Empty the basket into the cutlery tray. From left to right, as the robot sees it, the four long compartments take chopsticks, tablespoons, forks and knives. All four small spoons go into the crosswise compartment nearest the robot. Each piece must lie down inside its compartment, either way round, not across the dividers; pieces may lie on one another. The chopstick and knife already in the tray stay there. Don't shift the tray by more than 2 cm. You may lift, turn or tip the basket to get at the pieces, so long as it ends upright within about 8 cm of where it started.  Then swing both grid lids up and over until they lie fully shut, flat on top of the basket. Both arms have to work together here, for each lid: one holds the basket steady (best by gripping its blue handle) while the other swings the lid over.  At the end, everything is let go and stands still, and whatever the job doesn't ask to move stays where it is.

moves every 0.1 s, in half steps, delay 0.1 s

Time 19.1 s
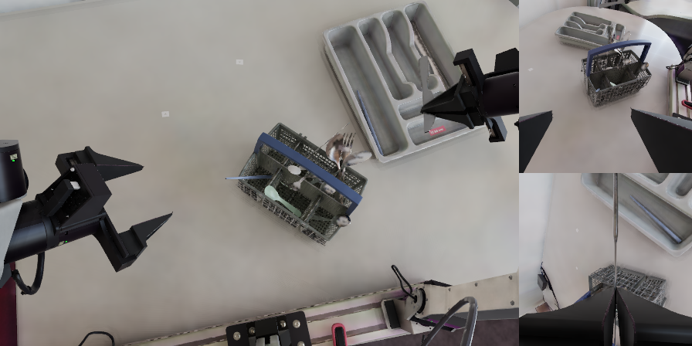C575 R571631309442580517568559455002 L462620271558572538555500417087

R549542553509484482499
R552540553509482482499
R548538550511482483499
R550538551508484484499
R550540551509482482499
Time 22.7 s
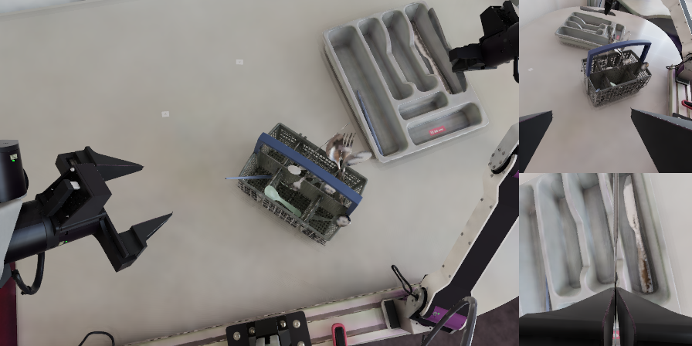C575 R610667348483596520597514519002 L462620271558572538555500417087

R512552536508484488499
R510550540509482487499
R509544537508486488499
R504540524505490492499
R500538514503494495499
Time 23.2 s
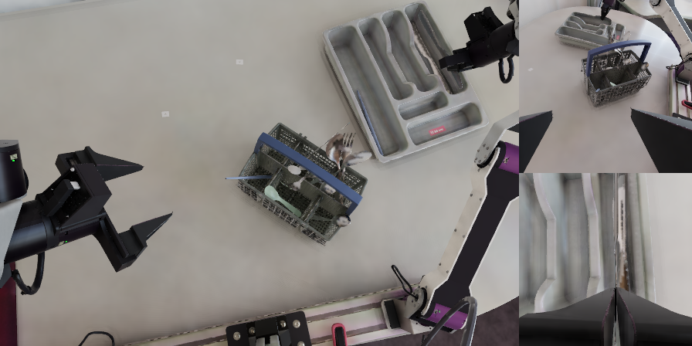C575 R614679356490596524595502531002 L462620271558572538555500417087

R497532505502496497499
R495526504
R494520501501496498499
R494514501
R494512501
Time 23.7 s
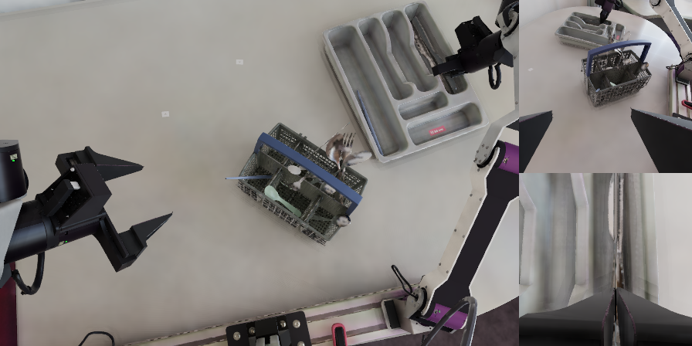C575 R615686356491596525594500533002 L462620271558572538555500417087

R495512504501496498499
R495514504
R495512504
R494508501
R494504501
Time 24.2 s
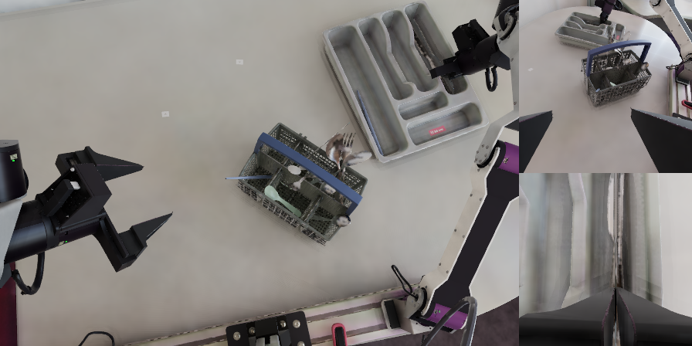C575 R615688357491596525594499534002 L462620271558572538555500417087

R494502501
R494502501
R494502501
R494502501
R496500502
hold
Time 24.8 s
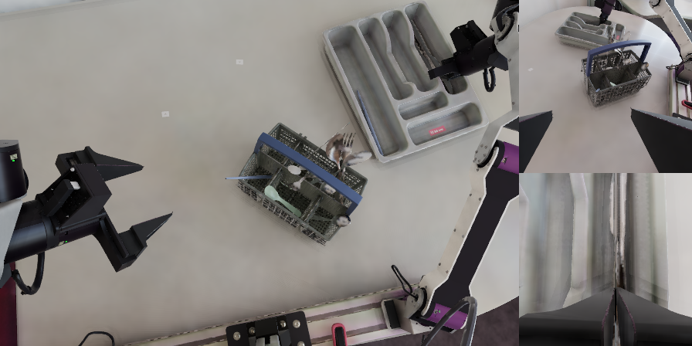C575 R615688357491596525594500534002 L462620271558572538555500417087

hold
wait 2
R500498500501500498514
R500500500501500498511
R498502499500500500507
hold
